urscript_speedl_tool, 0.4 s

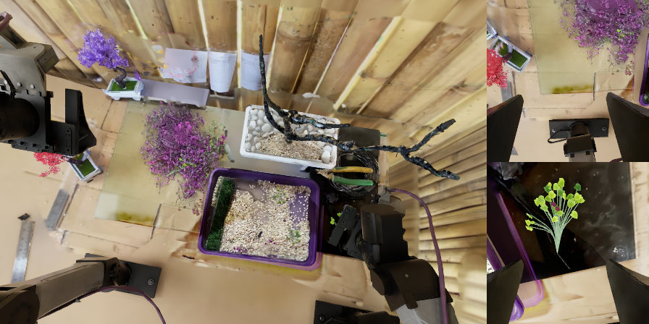R 271 697 4, 17 90 40, 92 1 -40, 87. L -321 443 183, 10 87 48, 98 -1 -19, 87. Camera 763, -1 96 28, 100 1 0

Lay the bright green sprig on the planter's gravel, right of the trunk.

speedl(in_tool([-0.011, -0.015, 0.022, -0.02, -0.01, 0.01]), a=5) # right
rq_move(0) # right
speedl(in_tool([0.000, 0.000, 0.000, 0.00, 0.00, 0.00]), a=5) # left
rq_move(0) # left
